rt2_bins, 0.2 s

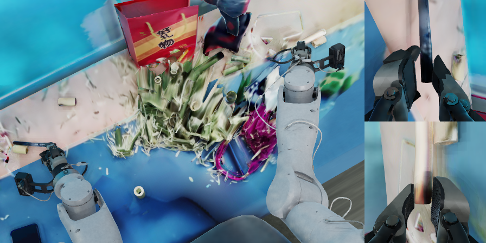R 543 -608 38, 60 -62 -50, -57 10 -81, 17. L 633 206 35, 86 10 -51, 51 -26 82, 11. Camera 188 20 1246, 26 -15 -96, -49 -87 0

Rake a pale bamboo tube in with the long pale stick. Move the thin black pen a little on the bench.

0 101 129 128 128 127 121 255 106 143 128 129 128 135 255
